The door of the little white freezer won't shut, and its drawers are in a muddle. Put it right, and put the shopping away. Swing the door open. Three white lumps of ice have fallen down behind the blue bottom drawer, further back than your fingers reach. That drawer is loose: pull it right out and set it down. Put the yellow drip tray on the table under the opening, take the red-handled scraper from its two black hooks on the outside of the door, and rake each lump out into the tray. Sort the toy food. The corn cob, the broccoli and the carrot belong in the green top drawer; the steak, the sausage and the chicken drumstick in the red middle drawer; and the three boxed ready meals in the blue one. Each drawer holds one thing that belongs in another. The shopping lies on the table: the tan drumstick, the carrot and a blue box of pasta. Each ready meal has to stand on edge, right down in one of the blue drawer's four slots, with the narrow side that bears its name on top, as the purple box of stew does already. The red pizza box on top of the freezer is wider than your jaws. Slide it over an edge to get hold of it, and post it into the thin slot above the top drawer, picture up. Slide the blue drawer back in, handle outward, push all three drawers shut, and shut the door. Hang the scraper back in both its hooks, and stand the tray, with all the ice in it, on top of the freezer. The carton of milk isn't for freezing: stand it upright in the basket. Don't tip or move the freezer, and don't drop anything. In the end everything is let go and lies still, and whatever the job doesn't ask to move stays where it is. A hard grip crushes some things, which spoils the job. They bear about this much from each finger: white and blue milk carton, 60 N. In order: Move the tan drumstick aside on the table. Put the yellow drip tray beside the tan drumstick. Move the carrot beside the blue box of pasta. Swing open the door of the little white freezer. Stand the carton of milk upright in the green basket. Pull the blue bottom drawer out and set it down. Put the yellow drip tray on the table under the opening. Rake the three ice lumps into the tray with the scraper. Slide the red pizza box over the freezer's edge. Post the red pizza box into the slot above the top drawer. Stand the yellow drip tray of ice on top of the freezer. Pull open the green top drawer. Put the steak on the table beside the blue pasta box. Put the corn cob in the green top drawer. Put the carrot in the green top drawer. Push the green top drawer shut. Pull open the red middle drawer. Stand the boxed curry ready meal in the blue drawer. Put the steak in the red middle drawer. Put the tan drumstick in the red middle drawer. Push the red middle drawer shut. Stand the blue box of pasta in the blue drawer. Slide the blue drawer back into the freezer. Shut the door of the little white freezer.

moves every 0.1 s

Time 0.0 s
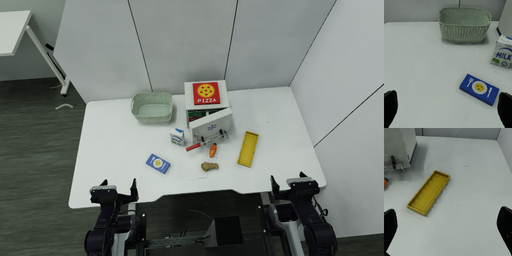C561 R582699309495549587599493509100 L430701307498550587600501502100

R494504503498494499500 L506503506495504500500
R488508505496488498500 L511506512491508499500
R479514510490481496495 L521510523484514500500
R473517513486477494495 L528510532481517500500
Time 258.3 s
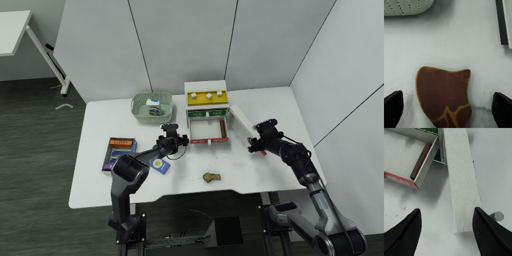C561 R560704351472574561591500542051 L473755376499583555600500502088

L497521512
L496511506
L496505502
L495504501
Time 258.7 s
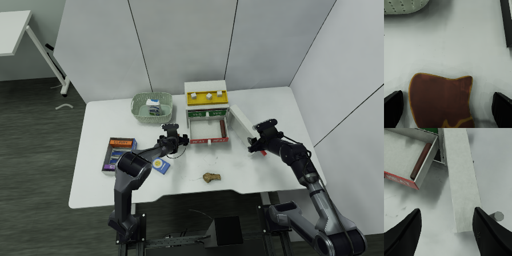C561 R560704351472574561591500542051 L473758378500583556600499501088

L495504501
L495504501
L496504500499499501460
L497503500499499501460
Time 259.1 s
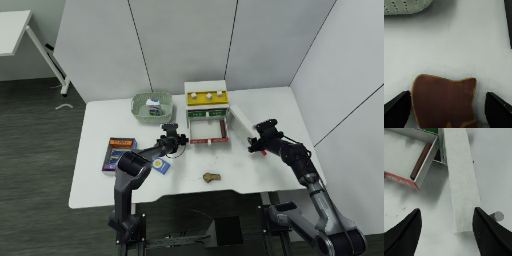C561 R560704351472574561591500542051 L472759379499583556600499502068

L499503499499500501460
L499502498499500500460
L499502498499500500460
L499502498499500501460
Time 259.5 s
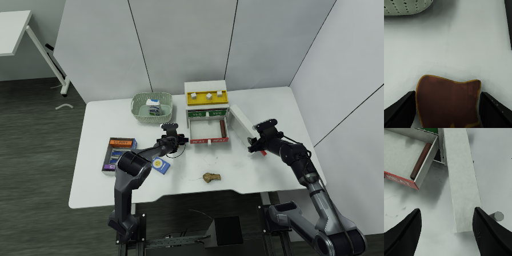C561 R560704351472574561591500542051 L472759379499583555600499502062

L499502499
L499502499
L500502499
L500502499
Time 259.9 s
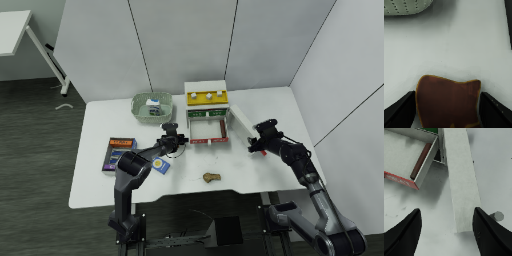C561 R560704351472574561591500542051 L472759379499583555600499502062

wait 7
L499487499
L499473499
L497456494
L497440492502500499490
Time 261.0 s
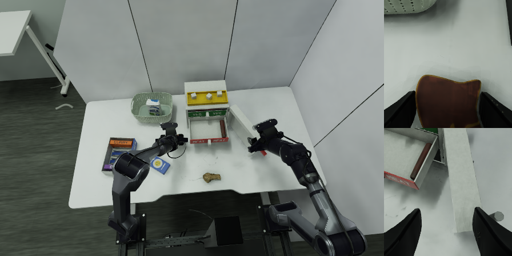C561 R560704351472574561591500542051 L471754377498585552600501502062

L497429487504501498490
L497427482504502498490
L501428478503503499490
L505431475502504499490
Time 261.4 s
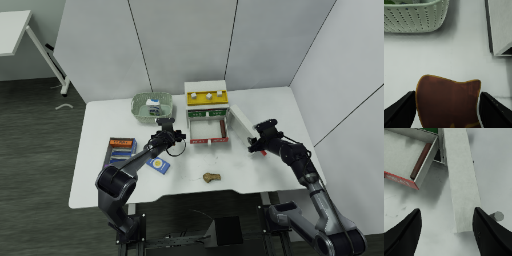C561 R560704351472574561591500542051 L470734371499585553600500501062

L523440478502504499490
L539447482502505498490
L547463490503505498490
L547475496503504498490
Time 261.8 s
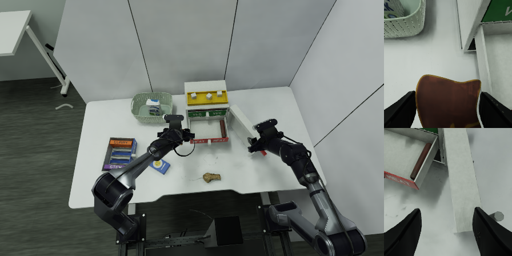C561 R560704351472574561591500542051 L482721366503585553600501494062

L544485500502503498490
L542488507502502498490
L541487512502502498490
L540487515503502498490
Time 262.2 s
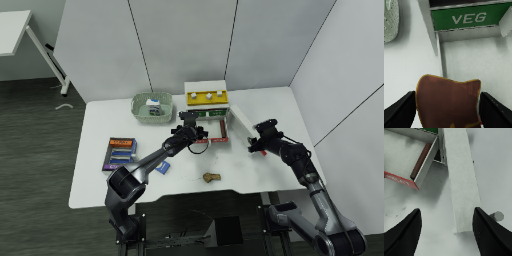C561 R560704351472574561591500542051 L496720369504585553600501491062

L537490520503502498490
L534492525502502498490
L529493525502502498490
L519502517
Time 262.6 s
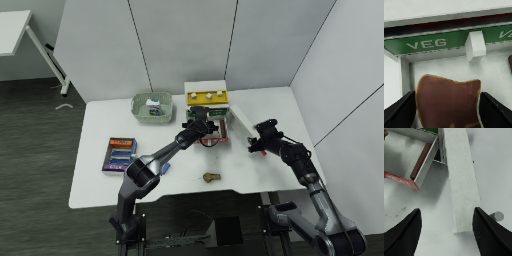C561 R560704351472574561591500542051 L507723377506585553599500488062

L510507510
L506509507503500498490
L505502507504500497490
L503500506504500497490
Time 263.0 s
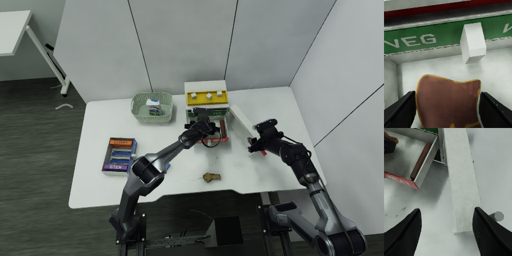C561 R560704351472574561591500542051 L509729378505585552599501487062

L502499505504500498490
L502499504504500498490
L502498504503500497490
L502497504503500497490
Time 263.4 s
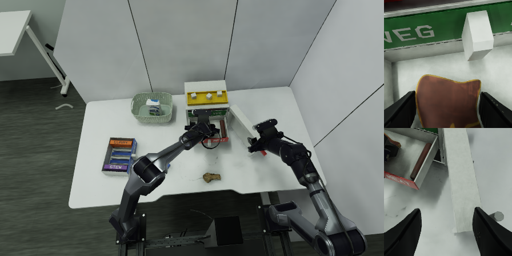C561 R560704351472574561591500542051 L509732378505585552599502487062

L502497504503500497490
L503497503504500497490
L502496503504500497490
L502492504504500498490
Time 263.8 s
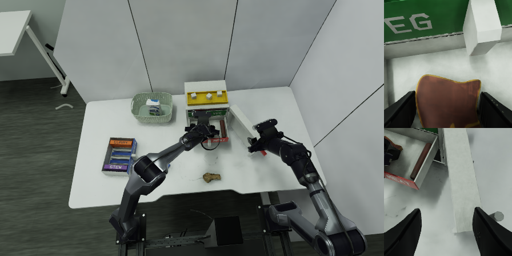C561 R560704351472574561591500542051 L509735378506585552599501487062

L502490504503500498490
L502489504503500498490
L502489504503500498490
L502489504503500498514
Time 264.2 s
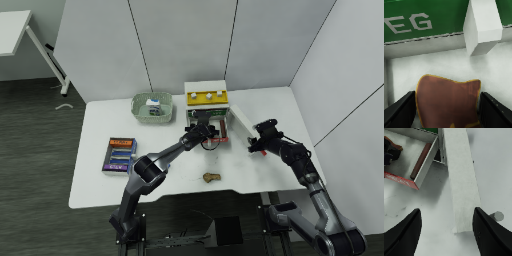C561 R560704351472574561591500542051 L509735378506585552599501487063

L502488504503500498509
L502489504503500498507
L502490503503500498500
L502491502502500498500
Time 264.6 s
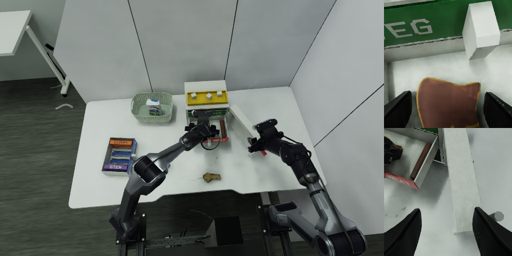C561 R560704351472574561591500542051 L509734379506584553599501487071

L502493501
L501495501
L501497500
hold
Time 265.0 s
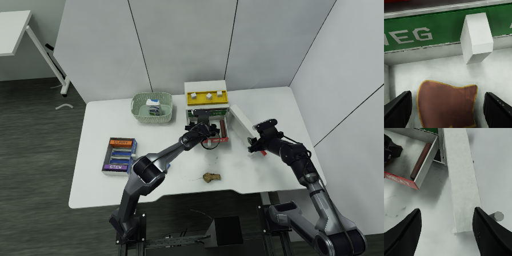C561 R560704351472574561591500542051 L509733379507584554599500487071

hold
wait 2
L499486500
L499471499
L497462484500505500500
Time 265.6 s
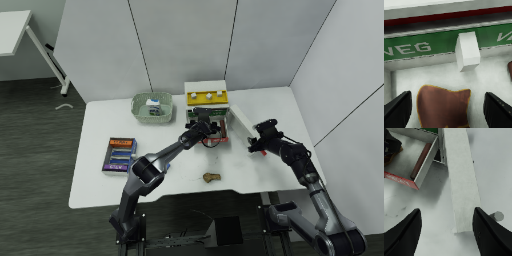C561 R560704351472574561591500542051 L510727379509583555599498487071

L495463468499511502500
L495478447499520503500
L496494431498527504500
L497509432498532503500
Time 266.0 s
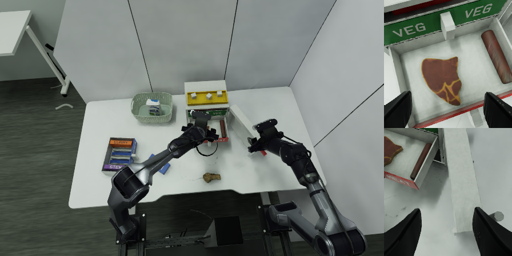C561 R560704351472574561591500542051 L508717364519583553594500466071

L499515440499535502500
L500520451500535502500
L500523457500536502500
L499526463500535501500
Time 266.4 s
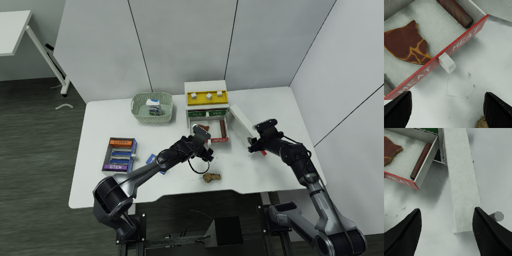C561 R560704351472574561591500542051 L509721349535583543577500436071

L497528467500535501500
L496529472501535501500
L496529473501535501500
L496529473501535501500
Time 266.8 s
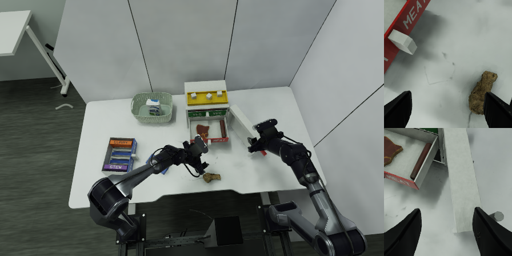C561 R560704351472574561591500542051 L508729338550583524542501409071

L495530472500535501500
L494533471499534502500
L493535468497534502500
L494530472497528502500
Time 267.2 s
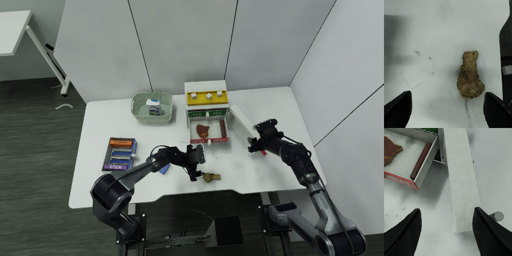C561 R560704351472574561591500542051 L507737331556583508506505400071

L494525475496523502500
L495518482496514502500
L496513486495507502500
L496510489495503501500
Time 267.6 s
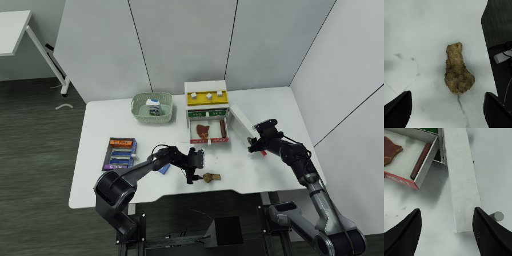C561 R560704351472574561591500542051 L507740329556583501492506401071

L497509490495502501500
L497509490495501501500
L496509490495501502500
L497508492495501501500
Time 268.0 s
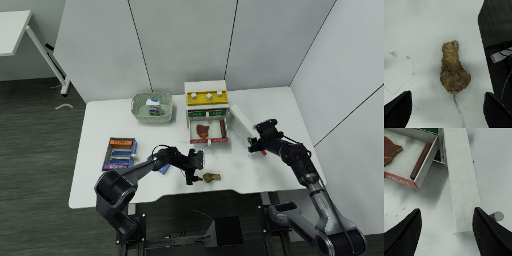C561 R560704351472574561591500542051 L506741327555583498491503400071

L498505495497501501500
L499502497
hold
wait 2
L507510498500500500495
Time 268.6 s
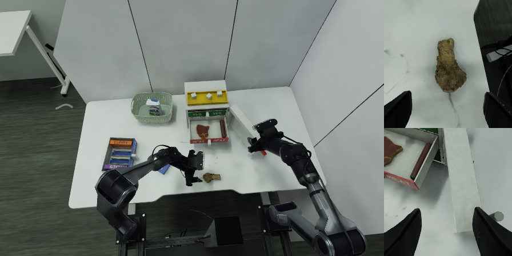C561 R560704351472574561591500542051 L506742326555584496491501400070

L513520497500500500495
L518528497501500500495
L522531499
L522530500
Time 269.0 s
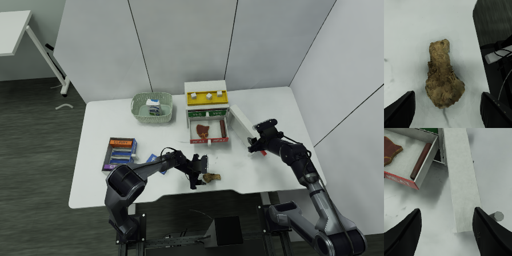C561 R560704351472574561591500542051 L511752324554584494490499400064

L520528500502500499500
L515516502
L510505504503500499500
L507498506503500499500
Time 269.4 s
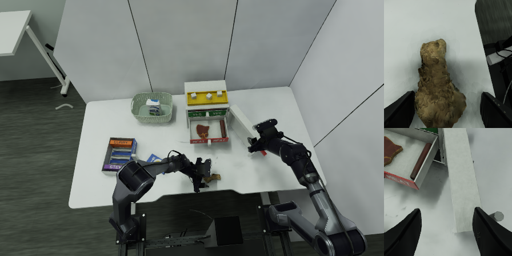C561 R560704351472574561591500542051 L514758323554584493489499401064

L505497506503500499500
L505498506
L504498506
L503498505502499499460
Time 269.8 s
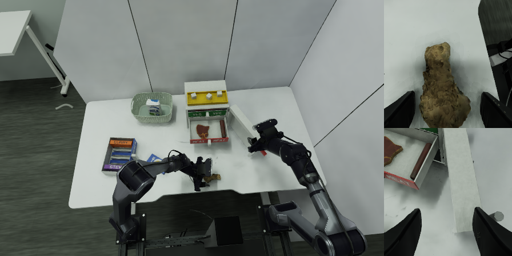C561 R560704351472574561591500542051 L515757324554584494490500401057

L502499502501499500460
L501499501501500500460
L501499500501500500460
L500499500500500500460
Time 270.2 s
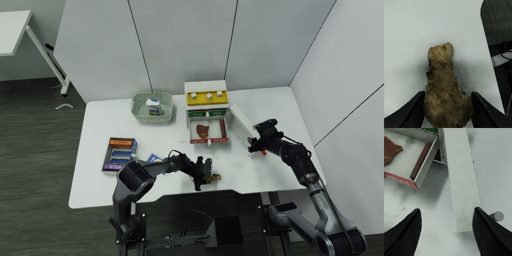C561 R560704351472574561591500542051 L515757324554584495490501401044

L500500500500500500460
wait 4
L500484500
L500469500
L502456508498494498490
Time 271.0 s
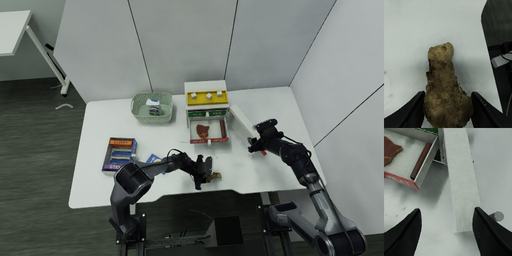C561 R560704351472574561591500542051 L516752325555584497491502400044

L503450513495488497490
L504453520492482496490
L504456525491478496490
L504458528491477496490
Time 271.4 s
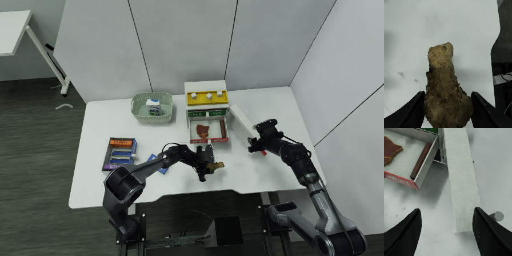C561 R560704351472574561591500542051 L518737332559581502509496401044

L504459528491477495490
L504460528491477495490
L504461528491477495490
L504466529492476495490
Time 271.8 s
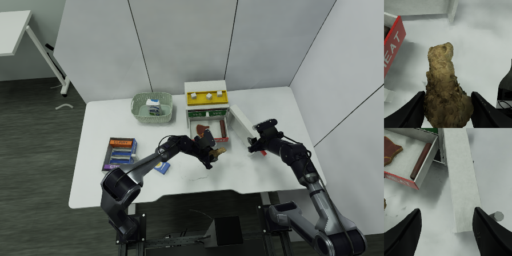C561 R560704351472574561591500542051 L521725342562578511534486407044

L503469529492476495490
L503475529492476495490
L504478531492476495490
L504486531491476496490
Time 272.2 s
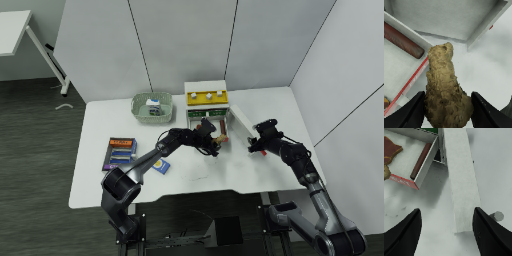C561 R560704351472574561591500542051 L523716351562575521555476420044

L504491532491476496490
L504496533491476496490
L504498534492476495490
L504499535493475495490
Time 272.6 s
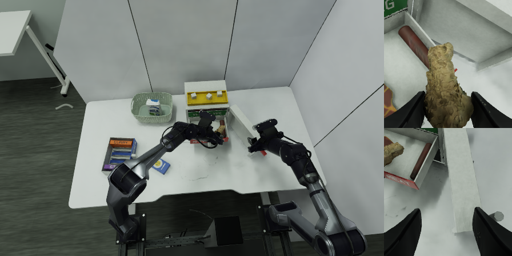C561 R560704351472574561591500542051 L525715360559576528572466440044

L504500535494475495490
L505502536494475494490
L505505535494475494490
L504514528495481495490
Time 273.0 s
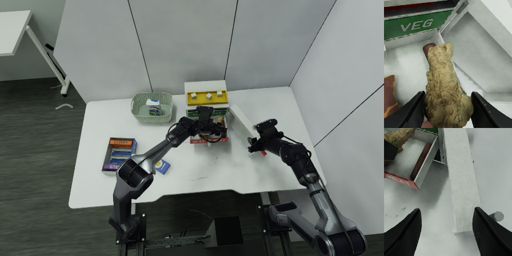C561 R560704351472574561591500542051 L526717370553576538584459464044

L503520520498487497490
L503521514500492498490
L502514509501495498490
L501514505
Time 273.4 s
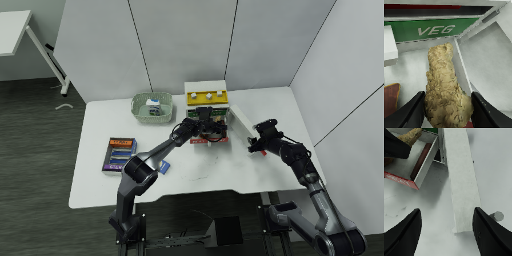C561 R560704351472574561591500542051 L526723375551575541586456473044

L500514502
L500514501
L500512501
L501511501
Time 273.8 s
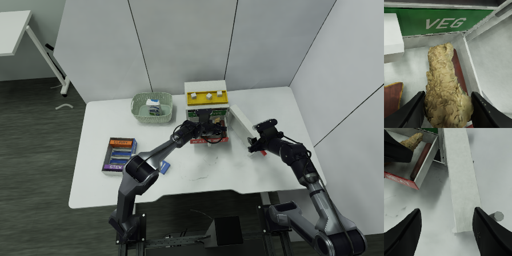C561 R560704351472574561591500542051 L526727375551575542586456474044

L501510501
L501510501
L501510500
L500507500
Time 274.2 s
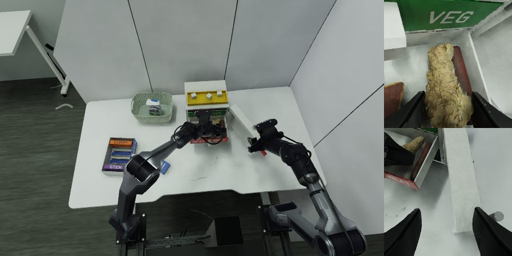C561 R560704351472574561591500542051 L526730375551575542586456474044

L500504500
L500502501
hold
L500502501501500500514
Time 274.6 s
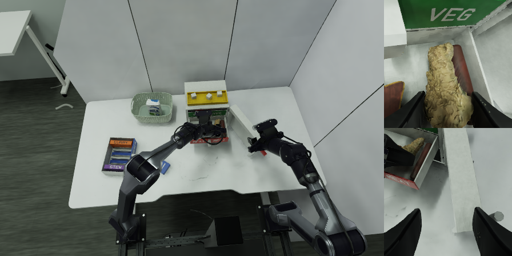C561 R560704351472574561591500542051 L526730375551575542586456474044

L500502501500500500509
L500502500500500500507
hold
hold
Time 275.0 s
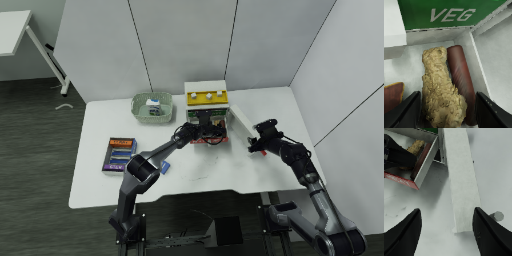C561 R560704351472574561591500542051 L526731375551575542586456474053

hold
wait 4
L500485500
L500470500
R487501499500503501491 L486459495501500502500
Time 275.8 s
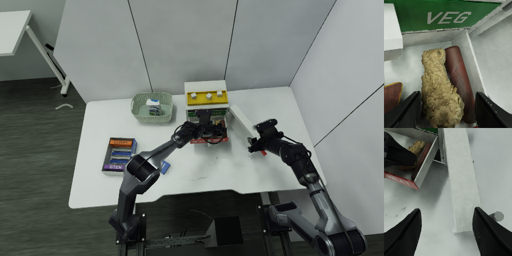C561 R560704351472574561591500541048 L526728375551576541586456474053

R473501498500506501491 L472452490503500503500
R461509499500509501484 L451461485506500506500
R469510501501509501487 L460478489504499505500
R463516502501511501494 L450490487505499507500
